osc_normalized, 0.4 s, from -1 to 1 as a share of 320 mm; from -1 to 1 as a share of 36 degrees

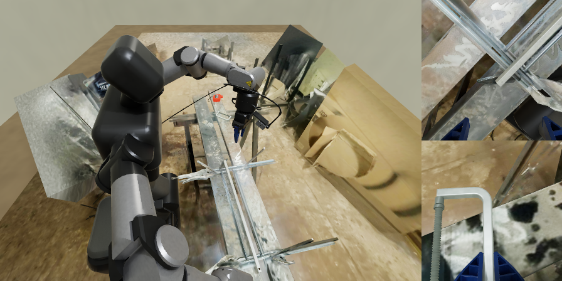R 431 -649 34, 66 -26 -71, -37 -93 0, 8. L 421 -24 217, -12 -18 -98, -66 -72 22, 59. Camera 181 -560 831, 13 65 -74, 98 -19 0

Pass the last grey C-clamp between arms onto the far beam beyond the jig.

[0.000, 0.000, -0.055, 0.000, 0.000, 0.000, 1.00, 0.000, 0.000, 0.000, 0.000, 0.000, 0.000, -0.17]
